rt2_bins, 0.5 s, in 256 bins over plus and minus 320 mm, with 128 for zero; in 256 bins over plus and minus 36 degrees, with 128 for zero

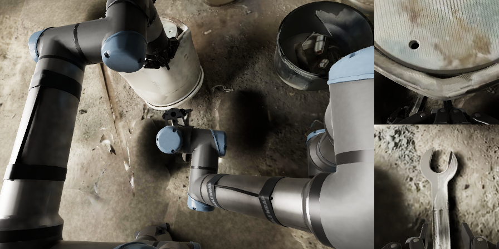R 382 58 30, 29 -3 -96, -12 -99 0, 46. L 540 17 295, 3 1 -100, 29 -96 0, 0. Camera 137 -46 847, 32 10 -94, -28 -94 -19

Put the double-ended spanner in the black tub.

0 128 128 127 128 128 130 122 128 128 128 128 128 128 255
